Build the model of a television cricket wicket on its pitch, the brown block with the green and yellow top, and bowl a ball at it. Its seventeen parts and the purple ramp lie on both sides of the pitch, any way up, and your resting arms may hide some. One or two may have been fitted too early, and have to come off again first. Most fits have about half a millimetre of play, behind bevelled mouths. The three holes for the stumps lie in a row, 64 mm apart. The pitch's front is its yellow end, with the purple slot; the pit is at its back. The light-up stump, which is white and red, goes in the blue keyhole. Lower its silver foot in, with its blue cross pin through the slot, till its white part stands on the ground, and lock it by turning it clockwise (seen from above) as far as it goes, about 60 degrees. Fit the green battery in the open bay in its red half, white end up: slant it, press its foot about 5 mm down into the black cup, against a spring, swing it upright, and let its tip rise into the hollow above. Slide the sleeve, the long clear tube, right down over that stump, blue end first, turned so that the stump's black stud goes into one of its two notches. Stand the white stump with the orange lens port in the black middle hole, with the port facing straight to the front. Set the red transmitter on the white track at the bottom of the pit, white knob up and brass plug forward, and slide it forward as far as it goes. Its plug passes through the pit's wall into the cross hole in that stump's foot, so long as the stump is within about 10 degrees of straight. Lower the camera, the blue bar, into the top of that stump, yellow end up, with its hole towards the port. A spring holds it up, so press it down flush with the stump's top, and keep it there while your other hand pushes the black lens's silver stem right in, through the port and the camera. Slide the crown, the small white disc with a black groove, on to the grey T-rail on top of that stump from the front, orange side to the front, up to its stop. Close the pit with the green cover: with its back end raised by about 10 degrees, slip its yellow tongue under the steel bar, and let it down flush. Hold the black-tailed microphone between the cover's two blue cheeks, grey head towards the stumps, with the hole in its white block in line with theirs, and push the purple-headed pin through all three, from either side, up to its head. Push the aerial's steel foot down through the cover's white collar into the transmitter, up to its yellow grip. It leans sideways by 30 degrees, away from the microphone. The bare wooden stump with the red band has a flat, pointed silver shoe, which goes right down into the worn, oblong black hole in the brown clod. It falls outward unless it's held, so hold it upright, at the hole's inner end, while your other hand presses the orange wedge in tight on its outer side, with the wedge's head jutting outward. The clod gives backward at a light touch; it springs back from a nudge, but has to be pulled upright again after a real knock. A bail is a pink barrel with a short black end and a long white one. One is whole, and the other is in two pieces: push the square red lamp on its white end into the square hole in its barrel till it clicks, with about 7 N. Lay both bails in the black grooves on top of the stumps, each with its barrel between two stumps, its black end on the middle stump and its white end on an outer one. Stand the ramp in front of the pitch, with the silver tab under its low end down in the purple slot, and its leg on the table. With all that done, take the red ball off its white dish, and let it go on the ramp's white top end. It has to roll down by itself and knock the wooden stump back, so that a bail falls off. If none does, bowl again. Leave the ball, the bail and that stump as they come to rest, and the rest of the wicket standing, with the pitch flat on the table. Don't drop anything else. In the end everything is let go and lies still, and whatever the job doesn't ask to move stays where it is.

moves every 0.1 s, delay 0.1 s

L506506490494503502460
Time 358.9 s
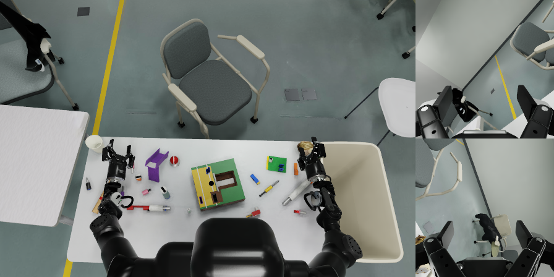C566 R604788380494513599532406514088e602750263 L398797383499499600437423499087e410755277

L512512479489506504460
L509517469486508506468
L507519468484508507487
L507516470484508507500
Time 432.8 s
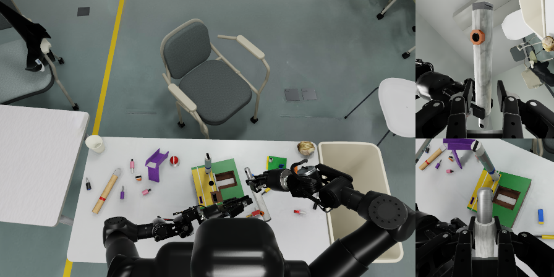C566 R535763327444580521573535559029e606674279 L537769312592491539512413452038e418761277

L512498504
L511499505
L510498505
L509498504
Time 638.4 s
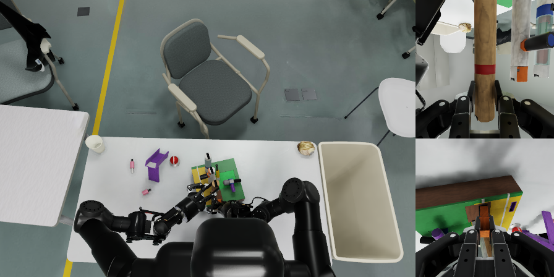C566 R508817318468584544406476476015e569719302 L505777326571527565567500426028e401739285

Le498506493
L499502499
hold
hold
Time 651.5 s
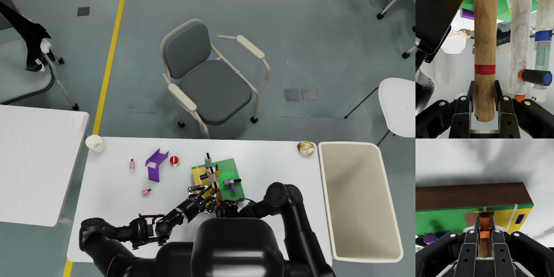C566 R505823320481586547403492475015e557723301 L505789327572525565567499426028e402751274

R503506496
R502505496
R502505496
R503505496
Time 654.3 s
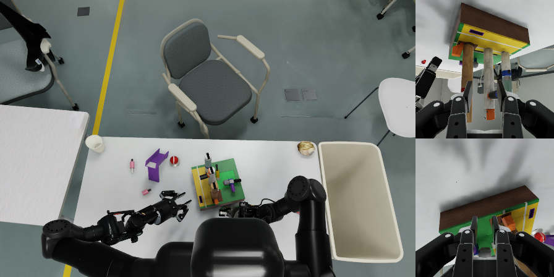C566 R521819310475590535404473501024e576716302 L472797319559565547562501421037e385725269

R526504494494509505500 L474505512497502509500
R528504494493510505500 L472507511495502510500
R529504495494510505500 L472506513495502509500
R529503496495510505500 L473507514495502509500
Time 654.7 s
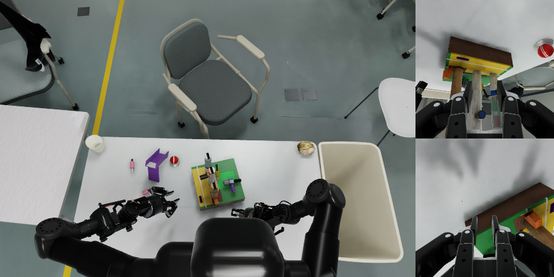C566 R533821307473592530407467516024e590716298 L460802321550578538559502420037e384720269

R531503496494512505500 L471509514495502510500
R528502498495511504500 L477507512496502508500
R526500500496510504500 L478508512496502508500
R526498500496510505500 L476511512495503509500
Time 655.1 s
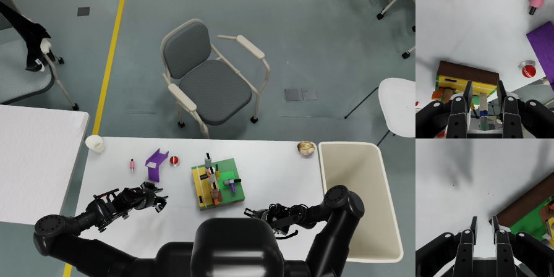C566 R544822305472592526413464533024e601715291 L447808325538588529558502418037e385718272

R528498501495511504500 L475512514495503509500
R530498503496512504500 L476514514494503509500
R531497505497513504500e524493477 L476515514494503510500
R528497504497512503500 L482512513495503508500
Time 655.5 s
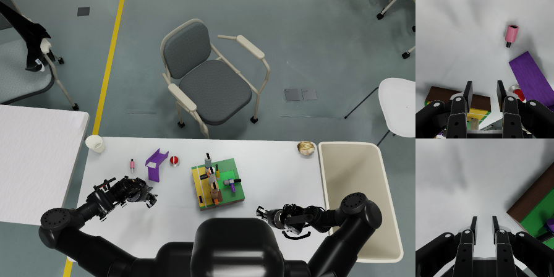C566 R555822304471592524420462547024e609712285 L436815327526595519556501417037e388719277

R529497504497512503500 L485514513495503508500
R533496505498513504500 L482518513494503510500
R532497505499512503500 L486515512494503508500
R532498505499513502500 L492516511494504509500
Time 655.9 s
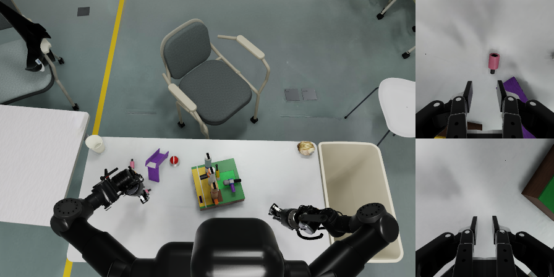C566 R569821305471592525433462564024e617709277 L424823331511599507554500416037e394722286

R533499505499514503500 L494519510493504511500
R526499505499511502500 L502515508494504507500e528502528
R527501505500511502500 L507505508499503502500e517494518
R530502505501512503500 L508496512503502499500
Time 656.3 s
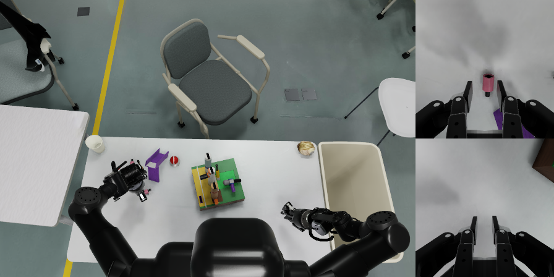C566 R580821305472592527445461574024e620707271 L420830331499600497552498415037e402724294

R532503503501512502500 L506496507
R530504504502513502500 L505499503
R530506505502514502500 L504499503
R525506503502511502500 L504498503
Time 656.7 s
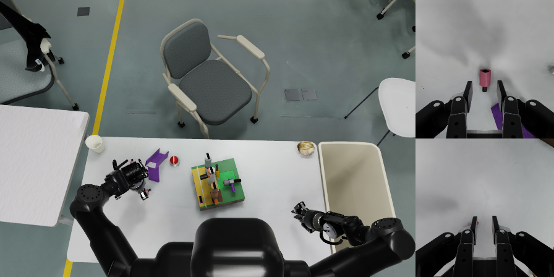C566 R593823306474591533462459583024e622707267 L421830333499600499552499414037e403723295

R518505503503509502500 L504498503e504494505
R515506503503509502500 L503499503e505493506
R513506503503508502500 L506497507
R509505503503506501500 L506497506
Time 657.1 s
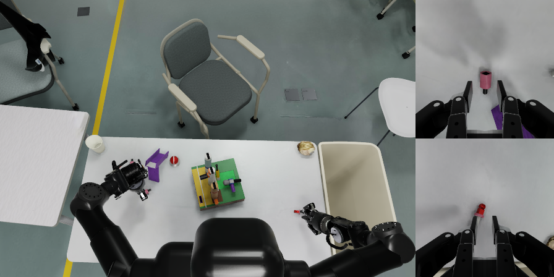C566 R601825307477589539475455586024e623709265 L421830332499600498552499415037e404721296

R506504503502504501500 L505498504
R503504504502505501500 L504499503
R502504505503506502500 L504499503
R501505504503506502500 L504499503
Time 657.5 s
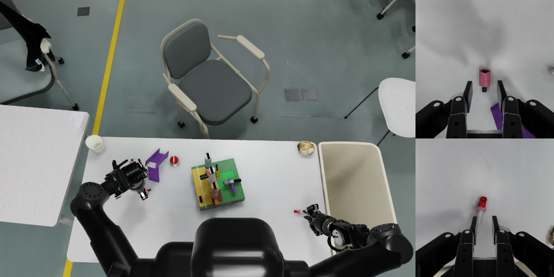C566 R604827307479588544483453587024e623711264 L421829333499600499552499414037e404721296

R502505504503506501500 L504499503
R501504504503505501500 L504499503
R501503504503504501500e501507495 L504499502e504496504
R500502503e501505495 L503499502e504496504
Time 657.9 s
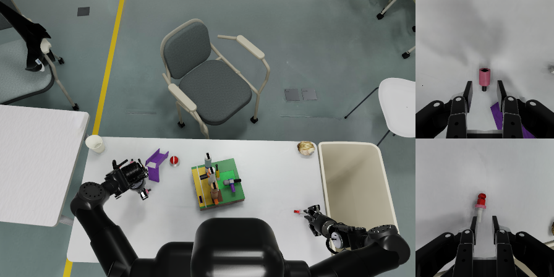C566 R606829308481585549492449586024e623714264 L421830333500600499551499414037e404721297

L503498503
R499499502 L502499502
R498499503
R498499504
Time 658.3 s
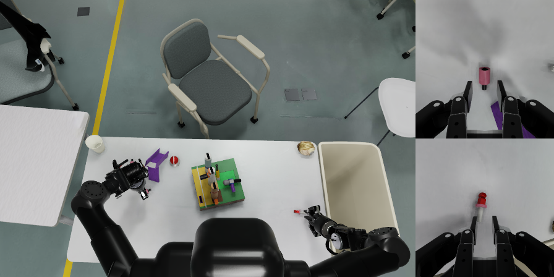C566 R606830308482585549492449586024e623715263 L422829333500600499551499414037e405720297

R498499504
R498499504
R498499503
R498499503
R498499504
R499499504
R498499504
R498499503
R498499503
R503505499 L501510500499501500500
R507510496 L501517499
R505509495 L501516495498502501500
R499509501 L499514495
R496509507 L500512498
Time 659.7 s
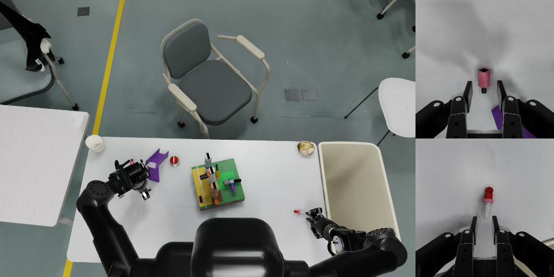C566 R609833306482585549492449586024e622718263 L423834334500600499549499413037e408724299

R494509508 L499512496
R495507507 L499510496
R496504505 L498507496
R496504505 L498507497
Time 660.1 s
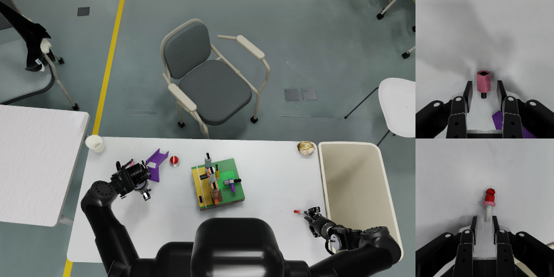C566 R608836308482585549492449586024e621721264 L423837334500600499549499413037e409726299

R496505505 L499508497
R496505506 L499508496
R496505506 L499508496e505502503
R496502504501500501476 L498505497500500500462e504500503
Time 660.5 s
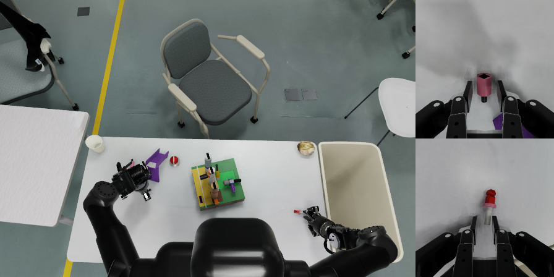C566 R607838309482585549492449586024e620723265 L422840333500600498549498413037e410728299

R496500503500500501476 L500501501501500500462
R498499503500500500488 L499499501500500500476
R498500501500499500491 L498500499500500501481
R498501501501499500492 L499500500500500501481
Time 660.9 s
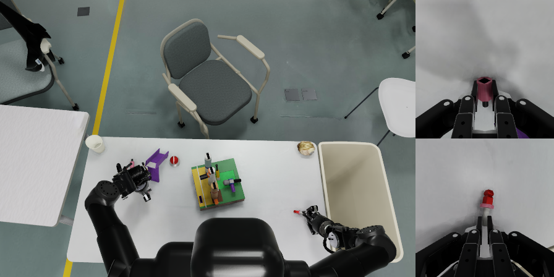C566 R607838310482585549492449586010e620724265 L423841333500600499549499413020e411728300

R498501501500500500492 L499500499500500500481
hold
hold
L498500500
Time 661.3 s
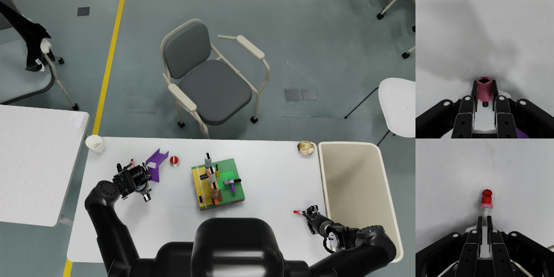C566 R607838310482585550493448585009e620724265 L423841333500600499549499413020e411728300

L498500499
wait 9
R499488500 L500488500
R499475500 L500476500
R501465507506497498493 L501475503498493499490
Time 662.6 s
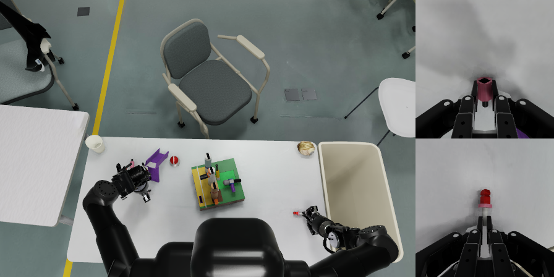C566 R606834309481586548492450586009e621720264 L423836332500600498549498413020e410725299

R500462512511494497493 L502480502496486497490
R500477509508496498493 L503489502498490497490
R499478512508496497493 L501493501499492498490
R495471516510494497493 L503494499497489498490
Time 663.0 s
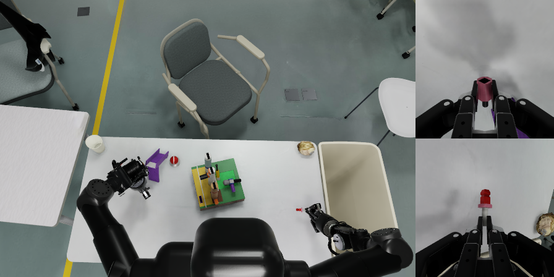C566 R606824312481580556484441579009e624712261 L423831332504600494562493421020e407722299

R495467518511494497493 L503494500497489497490
R494468518512494496493 L506492498497488497490
R490467519513493496493 L509489495496487497490e499492501
R490471517511494497493 L509490495496489497490e500491502
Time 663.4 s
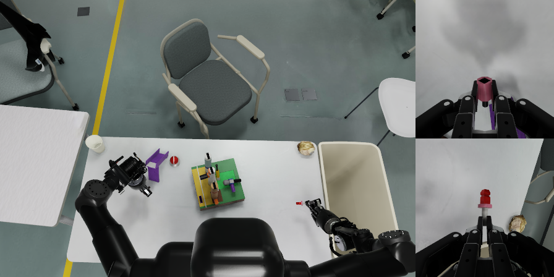C566 R603813318479573565474432568009e625707259 L425828331508599490573487433020e407721299

R489471516511494497493 L510487498497489497490
R486468517513492497493e503494489 L512486496497488497490
R486471516512493498493e503496489 L510488496497489497490
R487474512511495497493 L511487496497488497490
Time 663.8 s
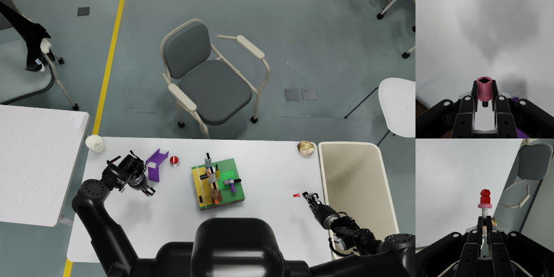C566 R598801324475563573465423554009e626704257 L430824329515598486582480447020e405718298

R482471513513493496493 L515485494496487497490e497487500
R483475512511493497493 L513487494497490497490e500485502
R483475510511494498493 L514485498498490497490
R479471511513493497493 L517482496497488497490
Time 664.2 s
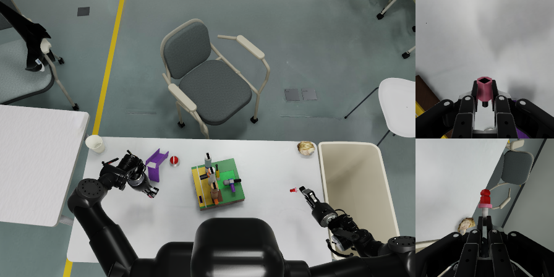C566 R592792327471553580456419538009e626702255 L435819326521596484589474463020e404714298

R479474509512494497493 L514485495497489497490
R474470509514493497493 L520480493496488497490e500480500
R466465508516490497493e501504495 L526474490495484496490e501474500
R461464506517489497493e501507495 L533467494496484495490
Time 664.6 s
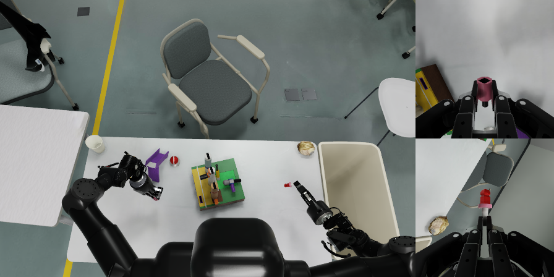C566 R582780331465539585448416517009e626702255 L443812321529594482593468484020e403709297

R465469501516491496493 L532467493496484496490
R462469498517491497493 L533468492496484496490
R460468498518491497493 L533468493495484495490
R456468495517491497493 L533466495495483495490
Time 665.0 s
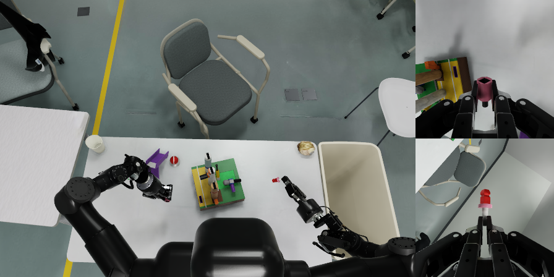C566 R567767331455521587442419489009e627706254 L457799317539590483592462510020e402700295

R455468492517491497493e501524487 L534466496495483496490
R454469488517492497493 L534465497495484495490
R455472485516493498493 L533466499495484495490
R461476486513494499493 L528470502496487496490e512475499
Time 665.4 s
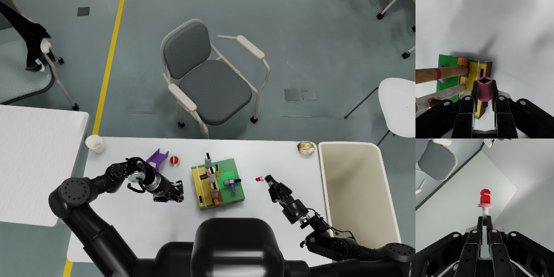C566 R546753327442501582440432458009e626716251 L472784315551585487581458540020e404691294

R467479489511496499493 L525474502497490497490e515475501
R469479490511496499493 L526474504498491498490
R479485493507497501493 L517483502499494498490
R479486492507497500493e493522491 L515486502499494498490
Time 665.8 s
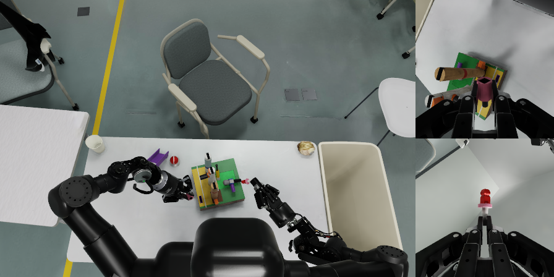C566 R535747323438492578441439447009e624724250 L480776315555583490574457552020e407684293

R473483489511497498493e489530488 L518483504497491497490e511485499
R469483488511498499493 L520480504496490497490e513482499
R481489493506499500493 L513487503499495499490
R480493495506500500493 L516485504498492498490
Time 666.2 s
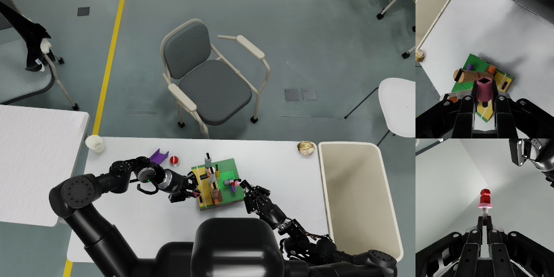C566 R524741319435484575441449438009e619735247 L487769316559580493564458564020e410679292

R473496494509501498493e476538487 L523478506495486496490
R480497495506501500493e479532483 L517484503497492497490
R494498499 L515487503497491498490e510489498
R499498500 L518485505495487497490e510488498
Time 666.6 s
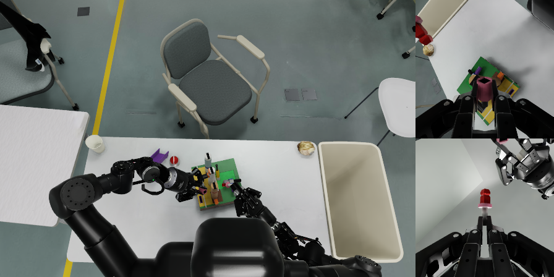C566 R517740317436479574439455435009e614744244 L493763318563578498552460575020e411677292

R500498501 L514487504497492498490
Re496505490 L511490503497492498490
Re495506488 L512490503496490497490
L512490502496491497490
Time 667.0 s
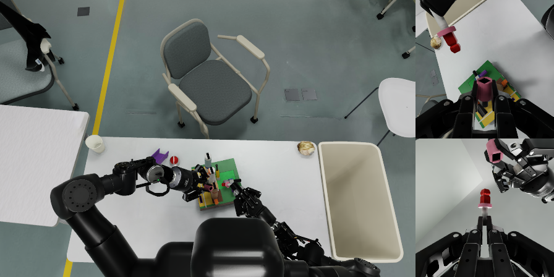C566 R517740318436479574439455435009e613745243 L498759319566575503538464585020e414674291

L507494501498495499490
L507495501499495499490
L508495502498493498490
Re496504492 L507495501497493498490
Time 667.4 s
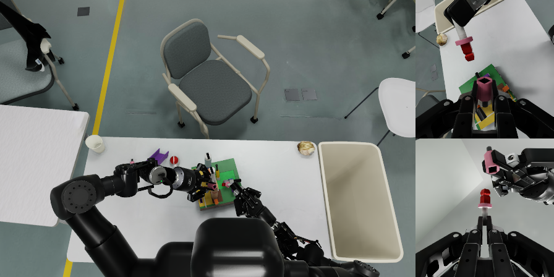C566 R517740318436479574439455435009e612746241 L501756320567574507528467590020e414673291

Re496504490 L506495501497494499490
L506495501498495499490
L506495501497491498490
L506496501494486497490
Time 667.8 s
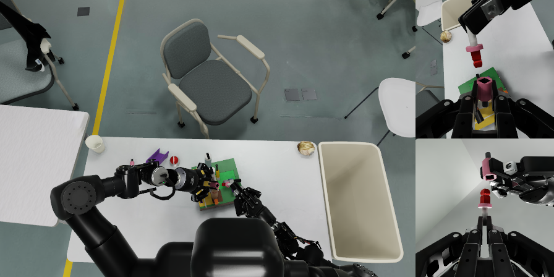C566 R517740318436479574439455435009e611747239 L503754320568573510518471594020e414673290

L504497501496491498490
hold
hold
hold
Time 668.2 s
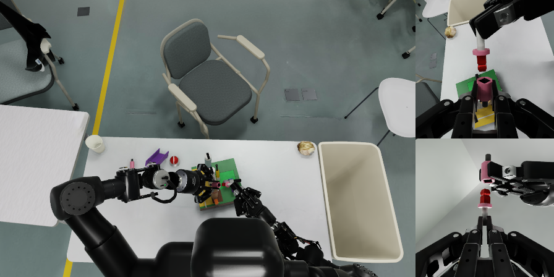C566 R517740318436479574439455435009e612746239 L505754320568572513507475597020e412673289

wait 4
R507508502499500496493 L486493500
R513517504499500493493 L473487500
R513516504499500493493 L475486502
R519516505499500493493 L479487502
R526518506499500491493 L477489500
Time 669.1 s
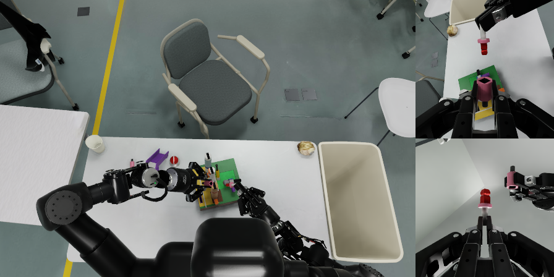C566 R523746319434486574436460435009e615742238 L495749320568572513508475597020e406672283

R530521507499501490493e513481491 L476488501
R530521507499500491493e510483490 L487492501
R530523506498501491493 L496497502
R530522507498501491493
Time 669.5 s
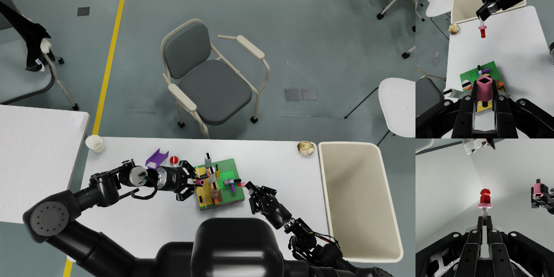C566 R533753321433494574431466435009e619735236 L490746320568572514507475596020e402673278

R528523507498500491493
R527525508499501490493
R525524508499501491493e501497496
R520526509499500491493e498504497
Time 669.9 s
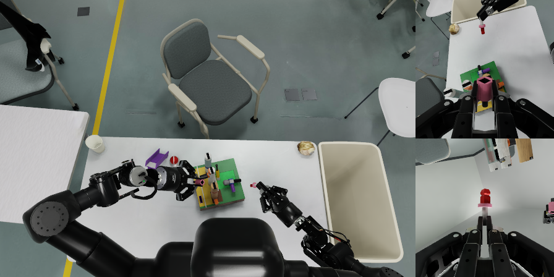C566 R545764325433506574427475437009e622730236 L490746320568572514507475596020e402673278

R516532509498501491493
R513531509498501492493
R507532509498501492493
R502534510498501492493
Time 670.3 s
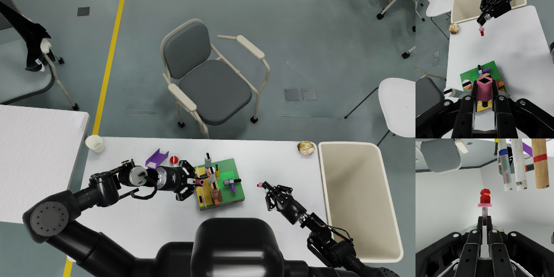C566 R551776328435516575424482438009e621733237 L490746320568572514507475596020e402673278

R500534510498501492493
R498533510498501493493
R496533510498501493493
R495533510498501493493
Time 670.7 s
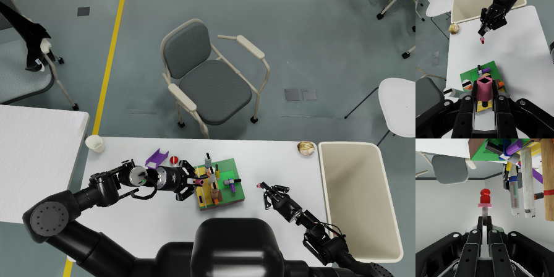C566 R551791331439526575421490439009e617739240 L490746320568572514507475596020e402673278

R496533510498501494493
R497534510497501494493
R498533511497502494493e490510520
R501530510498502494493e492506521
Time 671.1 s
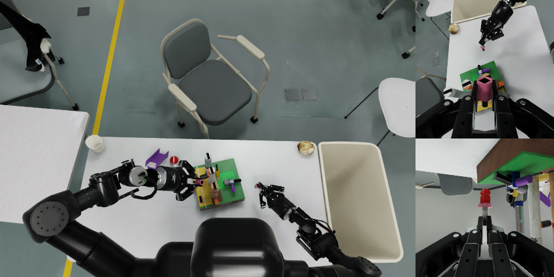C566 R550806335443535574420495441009e612745245 L490746320568572514507475596020e402673278

R504525509499500495493 Le503495499
R505521508499500496493 Le504495499
R503518506499501497493 L502498500
R500511504 L501498500
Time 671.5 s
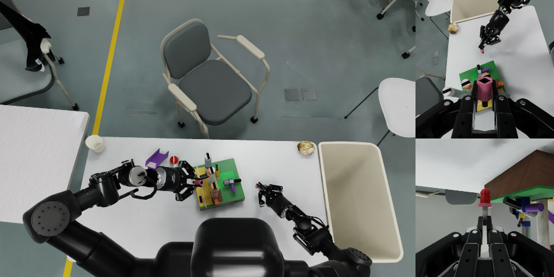C566 R552816338447542574418499442009e609748251 L489746320568572513507475597020e402672278

R500508503499500499493e499497513
R502508502499500498493e501495514
R504506504
R503505503499500499493
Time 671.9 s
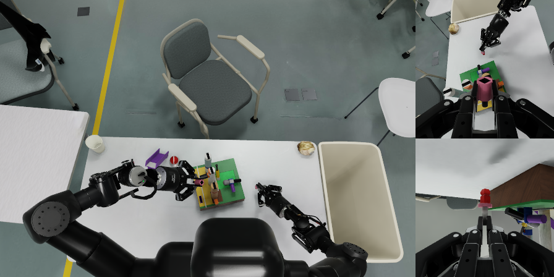C566 R553821339449544574418501443009e608748255 L489746320568572513507475596020e402672278

R501505502499500499493
R501506502
R501506501499501498493
R500505501e500497508
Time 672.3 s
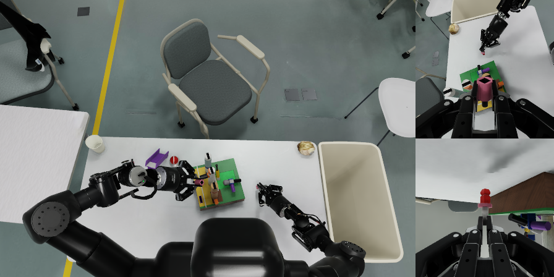C566 R554824339450547573418501443008e607748256 L489746320568572514507475596020e402672278

R499502501e501497508
R501499502
R502498502
R501499501
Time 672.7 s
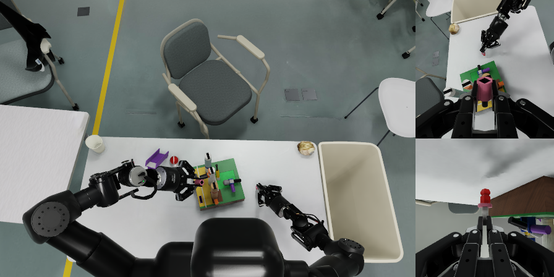C566 R554825339450547573418501443008e607748258 L489746320568572514507475596020e402672278

hold
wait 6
R501503500
R500507500
R498508500501500500493
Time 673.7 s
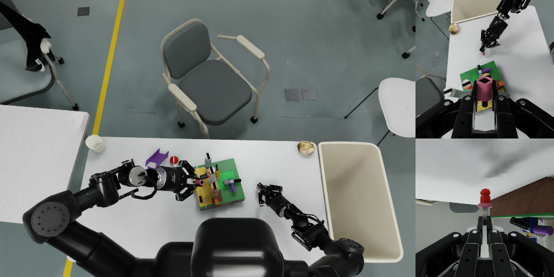C566 R555826339451547573417502444008e606749258 L489746320568572514507475596020e402672278

R497505500
R498505499
R498505499
R498506499
